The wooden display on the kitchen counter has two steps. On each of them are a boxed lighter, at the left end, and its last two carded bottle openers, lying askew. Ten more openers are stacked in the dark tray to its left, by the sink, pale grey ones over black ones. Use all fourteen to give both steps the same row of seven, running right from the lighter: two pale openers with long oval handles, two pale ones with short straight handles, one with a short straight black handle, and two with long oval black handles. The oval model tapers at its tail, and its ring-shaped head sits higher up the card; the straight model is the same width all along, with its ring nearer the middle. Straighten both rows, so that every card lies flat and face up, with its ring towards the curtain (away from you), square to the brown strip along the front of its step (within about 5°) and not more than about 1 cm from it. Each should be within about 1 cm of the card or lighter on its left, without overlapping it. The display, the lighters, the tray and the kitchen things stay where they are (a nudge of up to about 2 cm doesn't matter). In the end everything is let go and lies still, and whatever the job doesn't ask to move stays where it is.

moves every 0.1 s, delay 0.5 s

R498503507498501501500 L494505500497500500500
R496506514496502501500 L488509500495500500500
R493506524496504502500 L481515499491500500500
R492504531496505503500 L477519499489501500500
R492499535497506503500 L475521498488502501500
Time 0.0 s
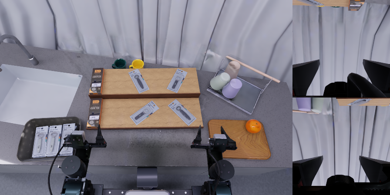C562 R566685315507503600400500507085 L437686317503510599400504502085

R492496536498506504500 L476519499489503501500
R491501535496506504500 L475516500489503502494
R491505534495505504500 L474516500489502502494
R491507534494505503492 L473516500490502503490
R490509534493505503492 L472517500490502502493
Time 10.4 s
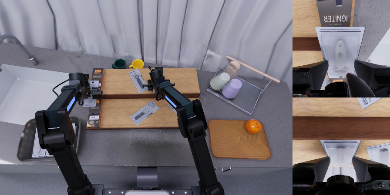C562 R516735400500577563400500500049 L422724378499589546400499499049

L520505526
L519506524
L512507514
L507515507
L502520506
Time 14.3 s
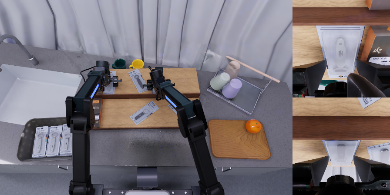C562 R516735400500577564400500500057 L441735401499589545400499499056

R482476497500491500500 L489470487
R470491494499485500500 L482486476501499500500
R461503491498481499500 L477497472
R460507492499480499500 L477496475
R463510493499480499500 L479494477503500500500
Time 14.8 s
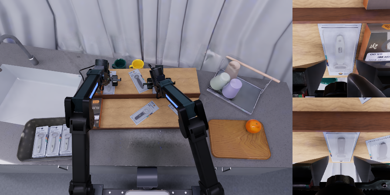C562 R516727400500577564400499500057 L441728400499589545400499499056

R463510494499480499500 L479495476503500500500
R471510495499484499500 L479497476503500500500
R478513494499488499500 L479498476503501500500
R490511496499494499500 L479499476503501500500
R496507498 L479500476503500500500
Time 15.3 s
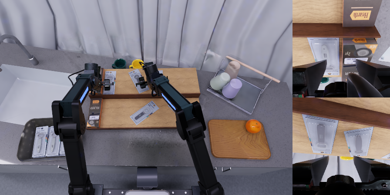C562 R500724399482577562404499473057 L430727387498590544400499497056

R498503500 L479500476503500500500
R498502500 L479500477503501500500
R498502499 L479500477503501500500
R498503499 L479501476503501500500
R498502499 L479501476
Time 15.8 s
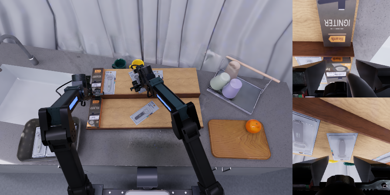C562 R491728398474577558409500459057 L418729373497590544400499496056

L479501476
L479501476503501501500
L479501476503500501500
L479501476
L479501476
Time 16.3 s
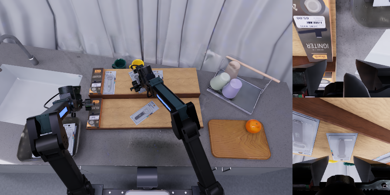C562 R491728398474577557409500458057 L407732360497589545400500495056

L479501475
L479501475503501500500
L479501475503501500500
L480502476502502501500
L480502476502502501500
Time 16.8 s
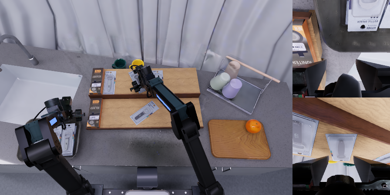C562 R491728398473577557409500458057 L396735346496589546400499493056

L479502475503502501500
L479503474
L481503477
L490501486
L493501489501501499500
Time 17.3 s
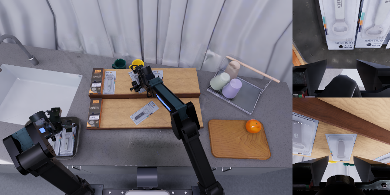C562 R491728398473577557409500458057 L384738333496588547400499493056

L494502489
L492502487
L494501490
L497500494
L499501496
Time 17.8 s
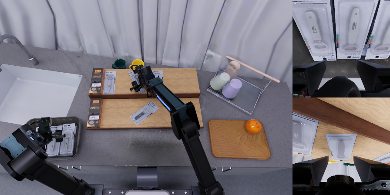C562 R491728398473577557409500458057 L375740323495587549400498493056

L499502497
L499502497
L498502498
L498502498
hold
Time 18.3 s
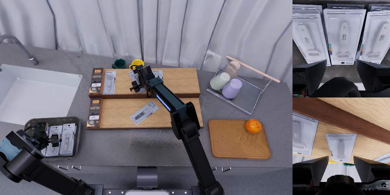C562 R491728398473577557409500458057 L371742318495587548400498492056

L501498502
L502498503
L502498502
L502498502
L502498502
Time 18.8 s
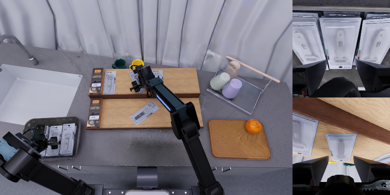C562 R491728398473577557409500458057 L370744316495588548400499492056

L502498502
L501498501
hold
hold
hold
hold
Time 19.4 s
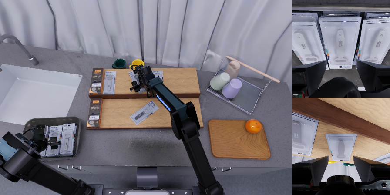C562 R491728398473577557409500458057 L370744317496587549400499493056

hold
R501507501 L500507500
R501514501501499500500 L500514500
R501520501 L500519500
R502523500 L499520501
R502517500 L499515501
R502513500 L499512500
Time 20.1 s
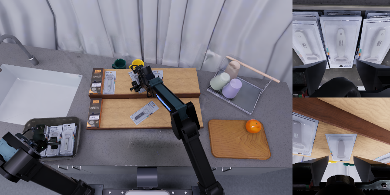C562 R491728398473577558409500458057 L370743317496587549400499493056

R502508500500500500460 L499507500501500501460
R502505500500500499460 L500504499500500500460
R503505500499500499460 L500503498499499500460
R503505499499500499460 L501503498499499499460
R503505499499500499460 L501504498499500499460
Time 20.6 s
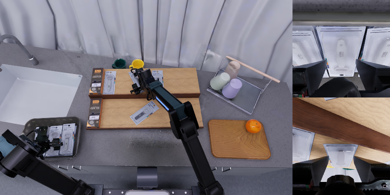C562 R490735398473577558409500457057 L370750317496587549400499494056

R503505499 L501504498499500500460
R503497499 L501495498
R503489499 L501487498
R503483499 L501481498
R502477499 L499479500
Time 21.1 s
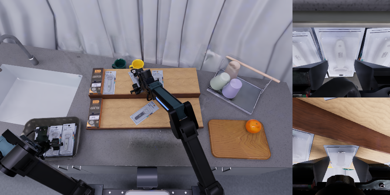C562 R490735398472576558410500457051 L370751317496586550400499494048

R500480502 L498486500
R499484503 L498493500
R500490502 L498497500
R500491502 L497497501
R499491502 L497497501
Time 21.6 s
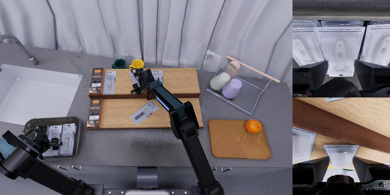C562 R491733397473578556410500457051 L371746317496587550400500494048

R499491502 L497497501
R499492502 L497498501
R500495501 L498499501
R500498501
hold
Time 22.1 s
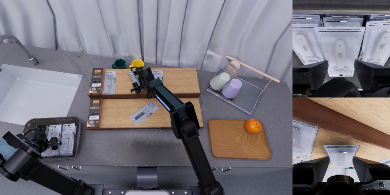C562 R491731397473578557410500457051 L371745317497587549400500493048

hold
hold
R504494500500502500490 L501492501
R509487500500503500490 L503485503
R523488500500507500490 L511479510
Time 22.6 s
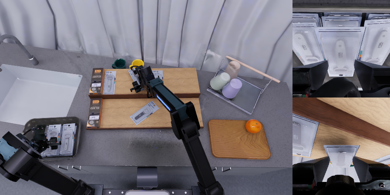C562 R491729398473577557410500457051 L371744317496587550400499494048

R534495500500510500490 L518478515
R540501500499512500490 L524482519
R539500500500513501490 L526487521499499497490
R538498500501512501490 L527492522499498497490
R537498501501512501490 L526494524
R538499501500512501490 L526494525
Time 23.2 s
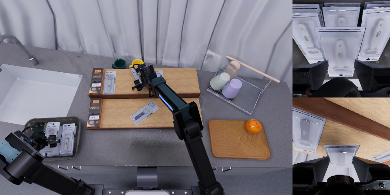C562 R498725397477577559407500463051 L373737320494586550400497495048

R539499500500513500490 L525494525500498499490
R539499500500513500490 L524493525
R539499500501512500490 L523493526
R532508500501510501490 L523493526501499500490
R526518500500508500490 L524493526
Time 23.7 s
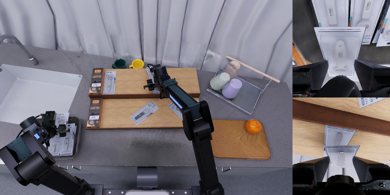C562 R517725396488577562402500481051 L386732332497587549400499496048

R512522500500505500490 L524493526
R505523500 L524494526
R501520499 L524496524
R500515499 L525496524498498499490
R500509499 L524497524
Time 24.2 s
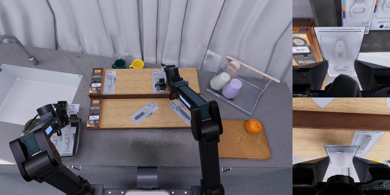C562 R534727396499577564400500498051 L399728344497586550400498497048

R500507499 L524498524
R500506498 L524500523499498499490
R500506498 L524501524
R500505498 L524503525
R500505498 L524503525499499500490
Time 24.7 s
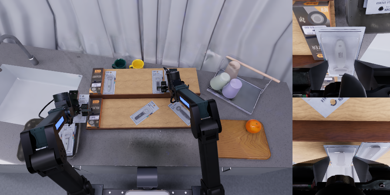C562 R535733396500577564400500500051 L411725355498586551400498498048

R500504498 L524503525
R500503498 L524502525
L524503524
L524503524
L524504524
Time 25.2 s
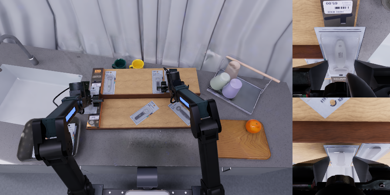C562 R535734396500577564400500500051 L425724368499586551400499499048

L524504524499499500490
L524504524
L523505524
L523505524
L523506523
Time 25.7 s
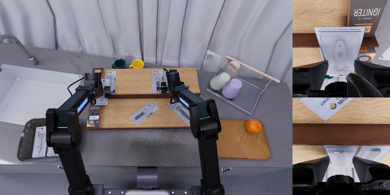C562 R535734395500577564400500500051 L438724381499586551400499500048

L523506523
L522507522
L513507513
L508514507498499500490
L505518507
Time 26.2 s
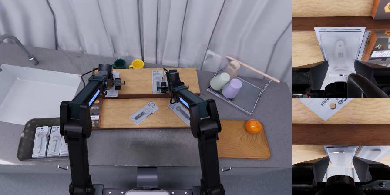C562 R535734395500577564400500500051 L451724393500586551400500500048

L504520507
L504515505
L502512503
L501512502
L500514501
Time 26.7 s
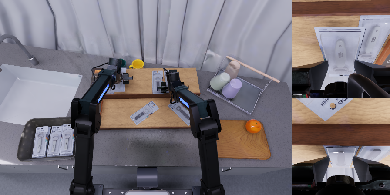C562 R535734395500577564400500500051 L458726400500587550400500501048

L499515500
L499512501
L499511501
L499512501
L499510501
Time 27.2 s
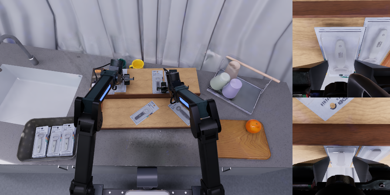C562 R535734395500577564400500500051 L459731401500587550400500500048

L499509500
L500506500
L500506500
L499506500
L499506500
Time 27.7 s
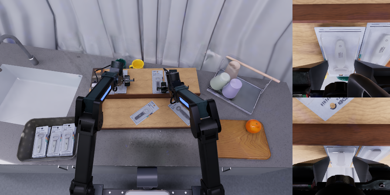C562 R535734395500577564400500500051 L459733402500587550400500500048

L499504500
L499502500
hold
hold
hold
R500500500500500500514 L500500500500500500514
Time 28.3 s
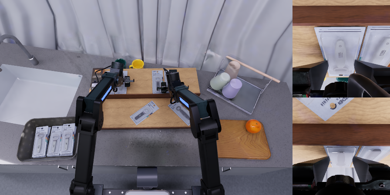C562 R535734395500577564400500500051 L459735402500587549400500499048

R500500500500500500506 L500500500500500501508
L500500500500500500506
hold
hold
hold
hold
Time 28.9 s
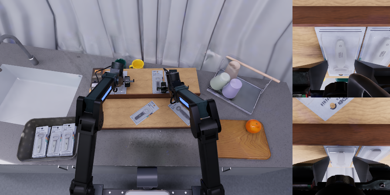C562 R535734395500577564400500500059 L459735402499587550400500499057

R500493500 L501493499
R500486500 L500485499
R498473499499501501500 L498473497
R496463498499502501500 L496462495
R488475489495507503500 L489472486
R482493481491512504500 L480488476
R478506475488515505500 L475500471500499501500
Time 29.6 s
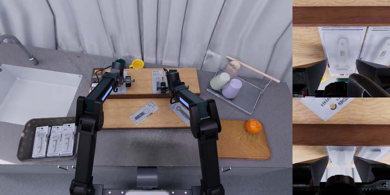C562 R535734395501577563400501500057 L459735401499587549400500499057

R479509475488517506500 L475500473
R482511475488518505500 L478497476
R482511475488518505500 L478497476
R481510475488517505500 L477498475502500500500
R481510475488517505500 L477499475
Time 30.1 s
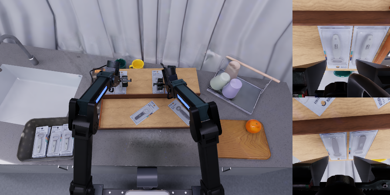C562 R529725391503581558401497510057 L454726394499588548400500498057

R481510475488518505500 L477498475
R481511474488518505500 L477498474
R480512473487517505500 L477498475502500501500
R480511473487517505500 L477499475
R480511473487517505500 L478499474
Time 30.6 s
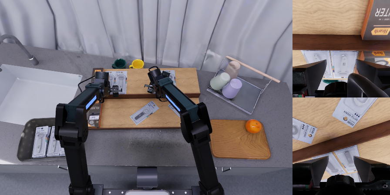C562 R518729380508591540408492538057 L441729379498588548400500496057

R480511473487517504500 L478499473
R481511473487517504500 L478499474502501500500
R481512472487516504500 L477499474
R486512478490513503500 L477499474502500500500
R491513483492510502500 L478499474
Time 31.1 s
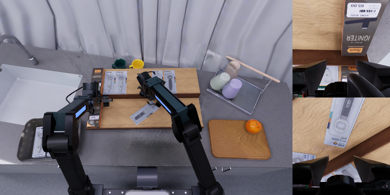C562 R507734369508597522421493561057 L430730365497588548400499495057

R497508491495506501500 L478500474
R501504495497503500500 L478500473
R503500497 L478500473502501501500
R503500497 L478500473
R503500497 L478500473
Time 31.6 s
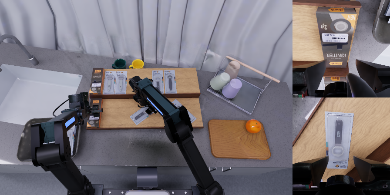C562 R498740360504600506436498577057 L418732351496588548400500493057

R503500497 L478500474
R502500498 L479500474502502501500
R502500499 L479501473
L480504473501501501500
L482506476
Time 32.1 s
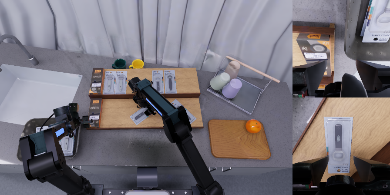C562 R497741359503600505438498579057 L406734337496587548400500491057

L489504485
L492505488502503500500
L492505489
L492506489
L494504492
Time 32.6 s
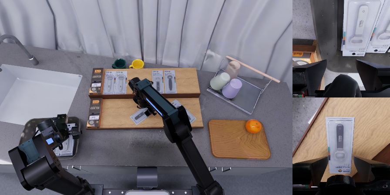C562 R498740358504600504438500579057 L395737324494587548401499490057

L497503494501501500500
L498503495
L499504496
L498504497
L499504497
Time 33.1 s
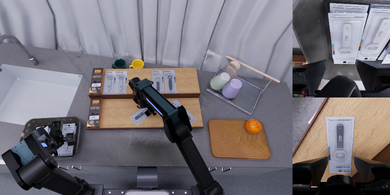C562 R498740358504600504439500579057 L390740319495587549400499491057

L499504497
L500502498
hold
L502498500
L502498500
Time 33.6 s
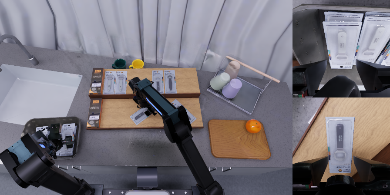C562 R498740359504600504439500579057 L388743317495587549400499490057

L502498500
L501498501
hold
hold
hold
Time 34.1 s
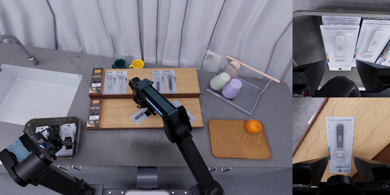C562 R498740358504600504439500579057 L388744316495587549400499491057

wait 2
R500507499 L500507500
R500514499 L500514500
R500518500 L500519500
R499518501 L499518501
R499514501 L499514501
R499511501 L499510501
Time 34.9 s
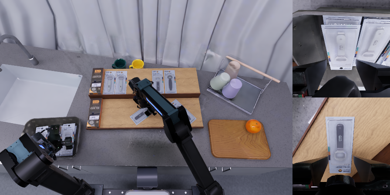C562 R498741358504600504439500579057 L388744316495587550400500491057

R499506501500500500460 L499506501500500501460
R499504500500500500460 L500504500500500501460
R500504499500500500460 L500503499499500500460
R501505499500500499460 L500503499499500500460
R501505498500500499460 L501503499499499500460
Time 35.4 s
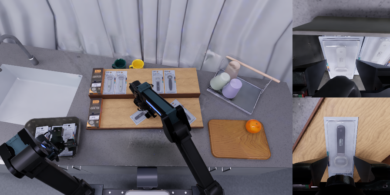C562 R498748358504600503439500579057 L388751316496587550400500492057

R501505498500500499460 L501503499
R501497498 L500495498
R501489498 L500487498
R501483498 L501481499
R500476500 L500479500
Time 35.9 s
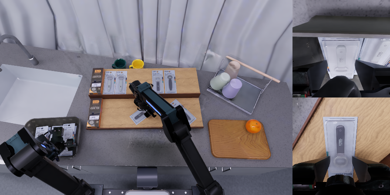C562 R498747359504600504439499579049 L388751317495586551400499492051

R498479502 L500487500
R498485502 L500495500
R499491501 L500498500
R499492501 L499497501
R499492502 L499497501
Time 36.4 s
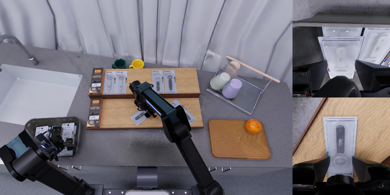C562 R498745358505600502439502579049 L389746316495587550400499492051

R499492502 L499497502
R499494502 L499498501
R499496501
R499498501
hold
